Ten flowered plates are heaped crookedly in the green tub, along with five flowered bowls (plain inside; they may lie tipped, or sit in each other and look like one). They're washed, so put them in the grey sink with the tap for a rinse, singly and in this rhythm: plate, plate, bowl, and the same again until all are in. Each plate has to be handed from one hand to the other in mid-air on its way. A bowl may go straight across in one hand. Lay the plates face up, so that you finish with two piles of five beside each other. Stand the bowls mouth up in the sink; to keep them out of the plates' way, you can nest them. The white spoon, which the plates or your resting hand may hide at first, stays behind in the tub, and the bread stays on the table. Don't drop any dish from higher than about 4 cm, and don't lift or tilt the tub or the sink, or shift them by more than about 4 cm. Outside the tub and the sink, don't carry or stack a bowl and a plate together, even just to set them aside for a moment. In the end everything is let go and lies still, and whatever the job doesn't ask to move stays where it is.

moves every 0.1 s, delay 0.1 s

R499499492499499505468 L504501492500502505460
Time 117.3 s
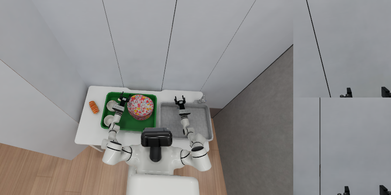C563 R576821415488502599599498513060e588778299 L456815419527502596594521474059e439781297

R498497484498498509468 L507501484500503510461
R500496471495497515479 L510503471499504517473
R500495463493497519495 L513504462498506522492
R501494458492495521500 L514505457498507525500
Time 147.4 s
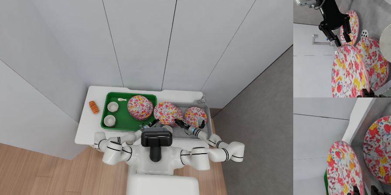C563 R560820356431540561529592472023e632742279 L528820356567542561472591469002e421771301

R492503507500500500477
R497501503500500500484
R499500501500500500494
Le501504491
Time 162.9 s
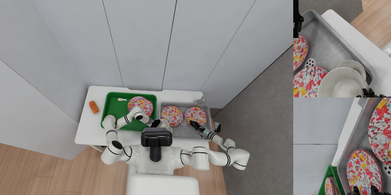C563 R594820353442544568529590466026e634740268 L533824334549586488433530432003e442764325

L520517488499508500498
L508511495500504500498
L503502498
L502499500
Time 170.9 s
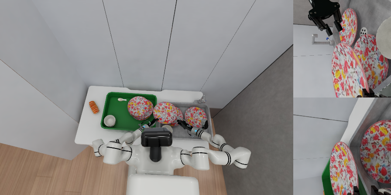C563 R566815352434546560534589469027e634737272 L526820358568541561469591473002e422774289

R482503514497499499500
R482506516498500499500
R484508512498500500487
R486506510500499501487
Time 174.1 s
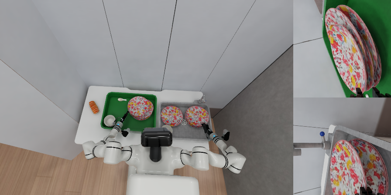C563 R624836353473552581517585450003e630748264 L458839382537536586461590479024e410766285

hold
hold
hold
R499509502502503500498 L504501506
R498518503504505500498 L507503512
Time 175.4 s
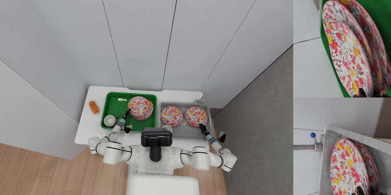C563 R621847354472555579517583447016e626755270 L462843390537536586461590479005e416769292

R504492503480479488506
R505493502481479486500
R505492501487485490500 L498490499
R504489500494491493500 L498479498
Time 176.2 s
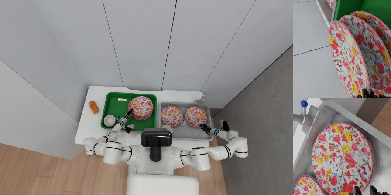C563 R621837348464579550547561436022e635729281 L474832386548536580459590483002e410764293

R471457500506496504506 L557483489501518500499
R452471499510493507506 L557482489501518499499
R440480496509494511500 L557482489501518499499e509485540
R439481499509494511500 L557482489502518499499e513484542
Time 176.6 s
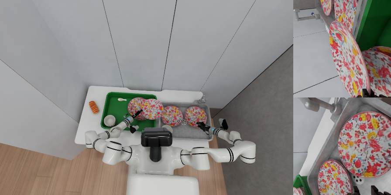C563 R607823349454570555546571447027e636722275 L495827382564536567457590493002e411760302

R437481500510494511500 L554480492502517498499
R437481500510494511500 L550481492502516499499
R440484500509494510500e498519495 L539486494502512500499
R443485502509495510500e498521499 L529490495501509499499
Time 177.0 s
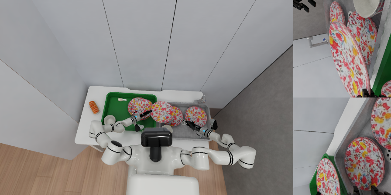C563 R578813349438551559538586465027e636728270 L517820378579534550458591504002e417755317

R459497506505497507500 L514496497501505499499
R474509509501499503500 L506496500e500504497
R490510506 L502498501e497505494
R497505501
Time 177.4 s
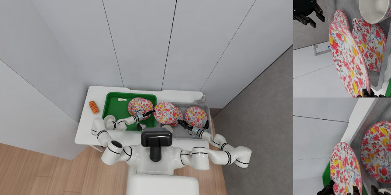C563 R566813352433544560532590470027e635735271 L520819377582533547459591507002e419754320

R501503499
R500502499 L501498500
R500502499 L501498500
R500502499
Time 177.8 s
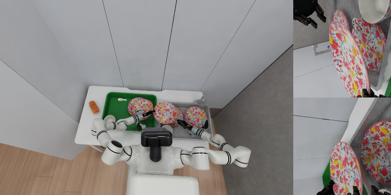C563 R566813352433544560533590470027e635736271 L520819377582533547459591507002e419755320

hold
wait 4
R494503505
R489507510
R485508513499499501500
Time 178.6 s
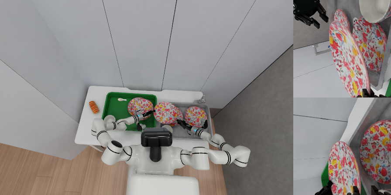C563 R564815353433545560533589470027e634738273 L520819377582533547459591507002e419755319

R485509515
R486508514500500500486 Le497504494
R488507511499500501486 Le497505494
R494505506499500501477
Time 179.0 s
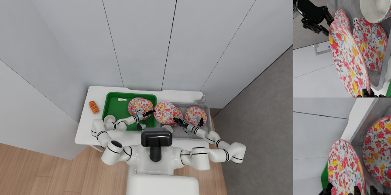C563 R559818358432545558533589469019e633742277 L520819377582533547459591507002e419756319

R499501504500501500484
R501501501500501500494
R500500501
L500499500500500500523
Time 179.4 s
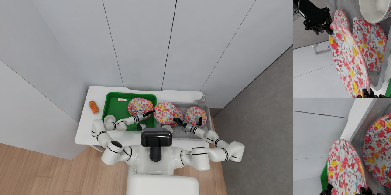C563 R558819359432545558532589469002e632743279 L520819377582533547459591506002e418756318

L500499499500500500523
L490496494500500500517
L479494489
R508505500500502499498 L467496488498493497495
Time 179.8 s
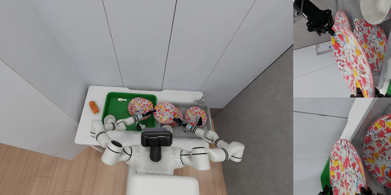C563 R557819359433545559532589469002e632744278 L517817375582533547460591507023e415756314

R515510500499504498498 L460500488496486494494
R525519498498508498498 L457508489491480490500
R532523498498510497498 L458512490489478487500
R531528498498510497498 L460513490488477488500
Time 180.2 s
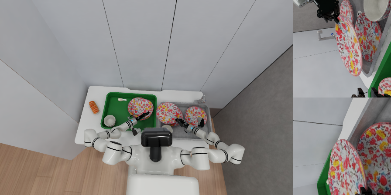C563 R567826359440549564532587464002e631746275 L502818371573527563473596491018e408759298

R526527500498509498498 L461513491486477489500
R514523502499505500498 L463512491484479491500e495503461
R504518504 L464512490484481494500e496499462
R498509503 L468509491484482495500
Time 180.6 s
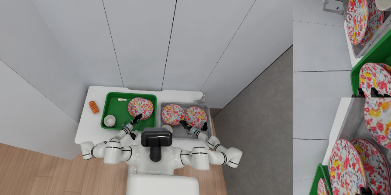C563 R575836360447551568531586460002e629751272 L487822368555532577491594467018e408763280

R497502501 L470509491484484496500
R498499500 L473507490483484495500
L473506490483483495500
L469507490481482496500
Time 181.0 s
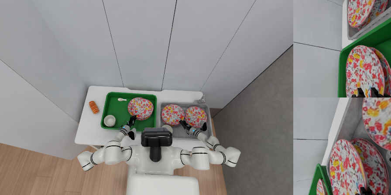C563 R574836360446550568531586460002e628753273 L475825364538547580507584447018e407761271

L467505492482482499500
L467502493482482500500
L467502491481481500500
L466500492481480501500e495489526
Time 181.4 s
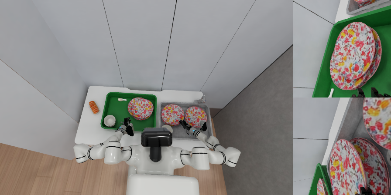C563 R574836360446550568531586460002e628753273 L460827360517568571526566430018e401753281

L466499493481480501500e498491528
L467498492481480501500
L466496493482480502500
L466495494483479503500
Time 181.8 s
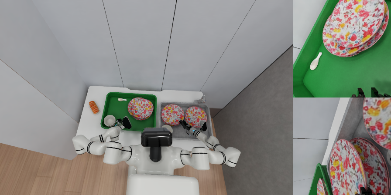C563 R574836360446550568531586460002e628753273 L446828355497586550549545425018e400748293

L465496495483479503500e505489529
L467498496484480503500e506492522
L469501495485480502500
L480510499490487502500
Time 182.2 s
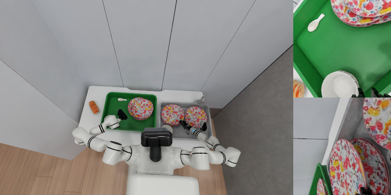C563 R574836360446550568531586461002e628753273 L432828351483595524569529434018e401745303

L489518504496495502500
L498514501
L501505501
hold
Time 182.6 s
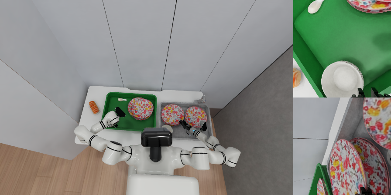C563 R574836360446550568531586461002e628753273 L429832352480596520571528436018e403746306

hold
hold
hold
hold
hold
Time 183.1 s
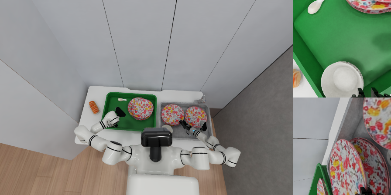C563 R574836360446550568531586461002e627754273 L429832352480596520571528436018e403746306

R500509502501500500498 L499506501
R500518503503500501498 L498512502
R499522503502500502498 L497515502
R498522502502500502498 L497516503
R498517502 L497515503
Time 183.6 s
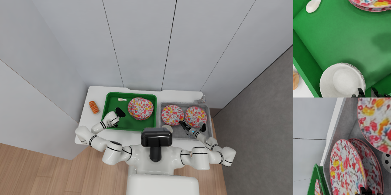C563 R574844361445547569530588464002e624759275 L428838354480596520571529436018e404748305

R498513501 L498514502
R498503501498498499514 L499508501500499501482
R499496501497497498512 L500503500500499501482
R500493502491489491518 L501500500500500500492
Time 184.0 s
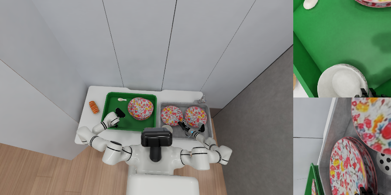C563 R573846361444548567531587463012e623758281 L427841354479596520571529436004e405750305

R499496500485483485510
R503491506487479481507
R505493505488479480500
R506490505493485485500 L501489500
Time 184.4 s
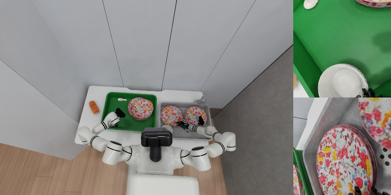C563 R573847358444574537560567456022e627742297 L427841354479596520571529436004e405749305

R505489503498490490500 L501478500
R510489492499496495500 L498483502
R513485488e512486483 L497493502
R514471490e515477478 L498499500
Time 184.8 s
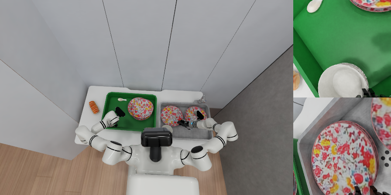C563 R575841357447579531568561461022e627730304 L427836354480596520571528436004e404747306

R512459492501502500500
R520458496507507506505 L498499501
R530466493511513512505
R540481483510518515500
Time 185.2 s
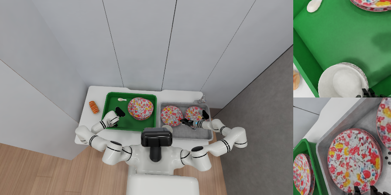C563 R580824356442570543559572463026e633726289 L427836354480596520571529436004e404747306

R539486482510518516500
R535491484509517515500
R529491488509515515500
R514502497505510510500
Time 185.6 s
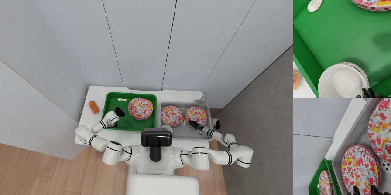C563 R594817351441548565534588466026e635734270 L427836354479596520571529436004e404747306

R501513505502505504500
R496508506
R499503503
R502501501
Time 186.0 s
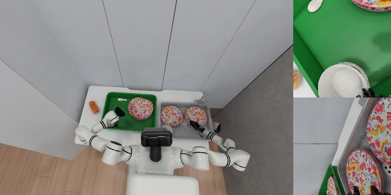C563 R594820352441544568529590467026e633740267 L427836354479596520571529436004e404747306

R502501501
R502501501
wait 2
L501487500
L501474500
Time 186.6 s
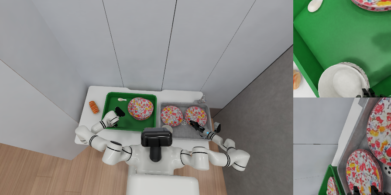C563 R594820353442544568529590467026e633740267 L427834354479596519572529436004e403745306

L512465500500507499497
L523462498499513499497
L539477495499522498497
L549493493498528497497
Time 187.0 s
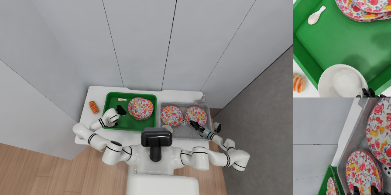C563 R594820353442544568529590466026e633740267 L436821354484596522560527425004e403740310

L556501488497530496497
L558500489498530495497
L558500489498530494497e516512514
L557500489498530494497e517512514
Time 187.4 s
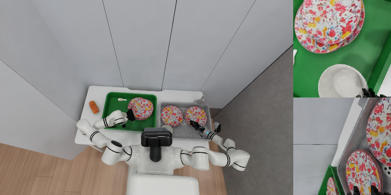C563 R594820353442544568529590466026e633740267 L458821350500597522523522405004e408742317

L558500488499529494497
L558500488499529494497
L558500488500530495497
L557500488501529495497
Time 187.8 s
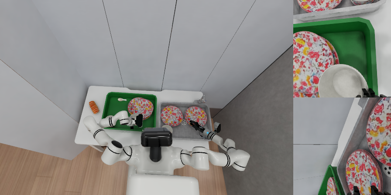C563 R594820353442544568529590466026e633740267 L478821347513597519488521403004e415745322

L557500487501530495497
L557500487501530495497
L557499488503529496497
L557499488504529498497
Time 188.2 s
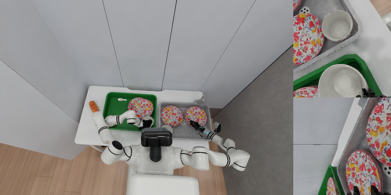C563 R594820353442544568529590466026e633740267 L503821343527595512445526421004e429746331

L557499487505529499497e547505516
L557499486505529500497e550503513
L553500486505528501497
L551500487505527501497
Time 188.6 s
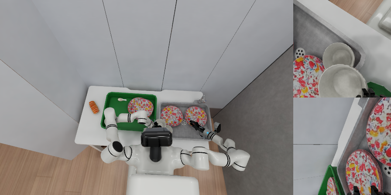C563 R594820353442544568529590466026e633740267 L524821339530595508418530452004e446747337

L535507490504518502497
L521513493503510502497
L508510496502505502497
L504503497
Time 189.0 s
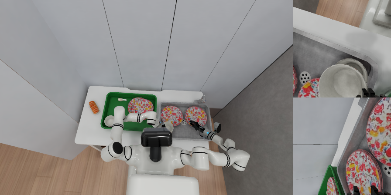C563 R594820353442544568529590466026e633740267 L534824337529595507410530469004e458746339

L502501498
L501501498
L500501498
hold
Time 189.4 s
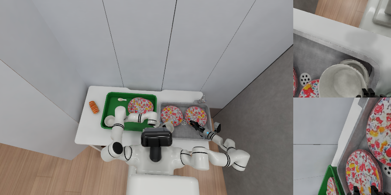C563 R594820353442544568529590466026e633740267 L534825337529595507409530470004e459747338

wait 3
L501512499
L501525499498500500497
L499529498
L499527500
L500522499
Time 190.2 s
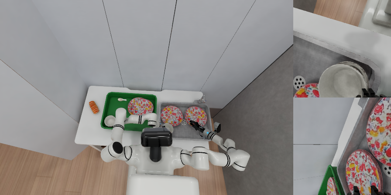C563 R594820353442544568529590466026e633740267 L535835337529596506409529470004e459751336

L500517499
L500508499500500500515
L500502500500500501515
L500499500500500500512
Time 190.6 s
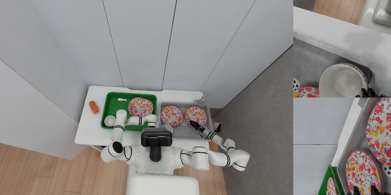C563 R594820353442544568529590466026e633740267 L535839336529596506409529469011e459753335

L499498500
L495488500
L492478501
L482482508504491496500
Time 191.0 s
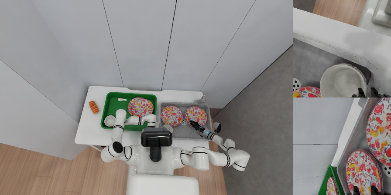C563 R594820353442544568529590466026e633740267 L534836336529596505409529469017e456753335

L472490516508484491500
L463499517509481490500
L463503518509479488500
L463505517509479488500
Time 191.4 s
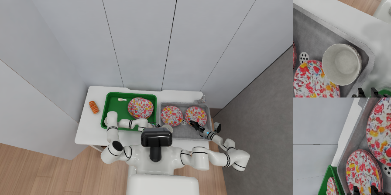C563 R594820353442544568529590466026e633740267 L522832343539588527426548452017e438758327

L462505516509478488500
L463505515509478488500
L462506514509478488500
L461506515509478489500
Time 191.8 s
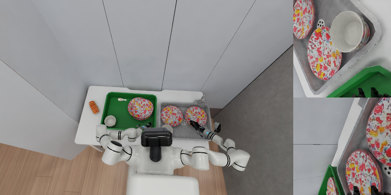C563 R594820353442544568529590466026e633740267 L508832351542573553454568443017e422768305

L461508515508478489500
L461508515508478488500e497512419
L462507514509478488500e510511417
L464509513507479489500
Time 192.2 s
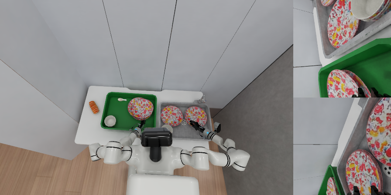C563 R594820353442544568529590466026e633740267 L493833359534556575487582444017e420773277

L469511512507481491500
L482514513504488495500e530509469
L495520511501496499500
L500510509
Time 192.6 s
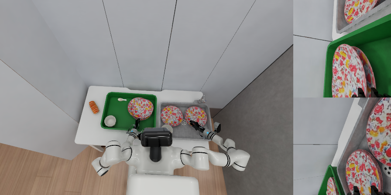C563 R594820353442544568529590466026e633740267 L485838364524548584504586449017e429776261

L501503503
L500499501
hold
hold
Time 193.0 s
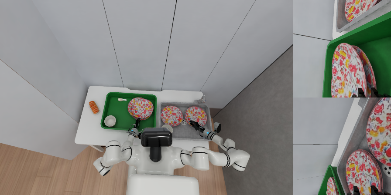C563 R594820353442544568529590466026e633740267 L486839365524548584504586450017e431778262

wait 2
R490496498500499500500 L501504505
R480492497500497500500 L503508510
R464484496500494501500 L505508512
R455481495500493500500 L506507513
R451481494500492500500 L506506513
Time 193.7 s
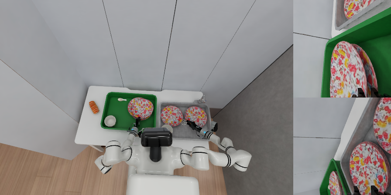C563 R581815351437544564531590468026e634737267 L486842369524549584503586449017e432779266

R453484495500492500500 L506505512e500504518
R466496501500495500500 L505504508499500499494e498502516
R478507506 L503503505500500500494
R490508504 L501501502500500500484
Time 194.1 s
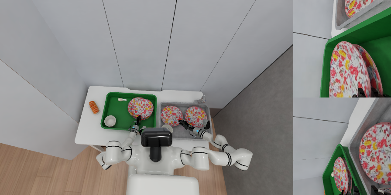C563 R567813351434545560533590470026e635736268 L487844373524549584504586449013e433780271

R496502501 L501500501500500500487e496499507
Le494499508
hold
L502487498
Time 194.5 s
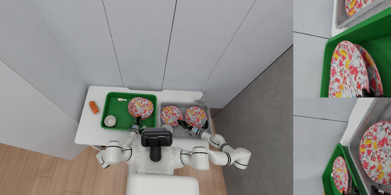C563 R566814352433544560533590470026e634737269 L487844373524549584504586449002e431780272

L503474496500501500500
L522468489503511501498
L539469483505519502498
L553471479506525503498
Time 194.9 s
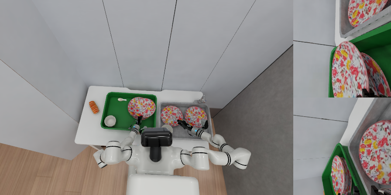C563 R566814352433544560533590470026e634737269 L496833369534547581495588452002e426777275

L557473479507527503498
L556476479507527503498
L554477479506525503498
L541481484505519503498e499494532
